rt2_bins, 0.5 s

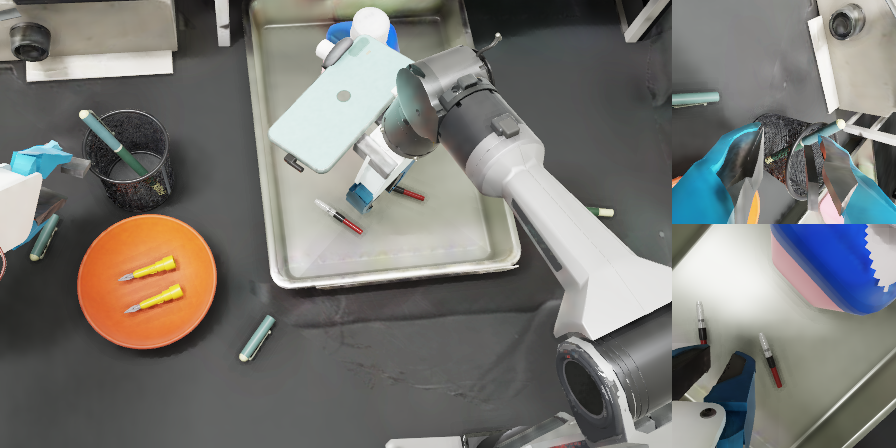R 329 -180 59, 19 1 -98, 63 -77 11, 22. L 365 162 120, 61 -21 -76, 68 -35 64, 19. Camera 4 3 866, 34 -15 -93, -18 -98 9

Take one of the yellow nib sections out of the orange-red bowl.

0 117 137 123 129 141 136 209 102 115 114 113 178 162 213
